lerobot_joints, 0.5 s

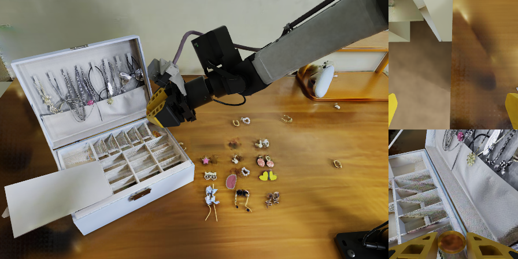R joints 42 117 68 11 -43 -30, 293 23 85, -4 90 -44, 100 5 2, 23. L joints 13 77 98 -84 7 12, 270 445 304, 46 -1 -89, 0 -100 1, 94. Camera -119 -15 453, 69 -10 -71, -9 -99 4
{"right_j1.pos": 42.1, "right_j2.pos": 117.3, "right_j3.pos": 68.0, "right_j4.pos": 11.3, "right_j5.pos": -43.2, "right_j6.pos": -29.6, "right_grip.pos": 25, "left_j1.pos": 13.4, "left_j2.pos": 76.6, "left_j3.pos": 97.5, "left_j4.pos": -84.5, "left_j5.pos": 6.9, "left_j6.pos": 11.8, "left_grip.pos": 100}

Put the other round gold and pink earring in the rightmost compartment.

{"right_j1.pos": 41.9, "right_j2.pos": 118.4, "right_j3.pos": 67.3, "right_j4.pos": 10.6, "right_j5.pos": -42.8, "right_j6.pos": -29.6, "right_grip.pos": 0, "left_j1.pos": 13.4, "left_j2.pos": 76.6, "left_j3.pos": 97.5, "left_j4.pos": -84.5, "left_j5.pos": 6.9, "left_j6.pos": 11.8, "left_grip.pos": 100}
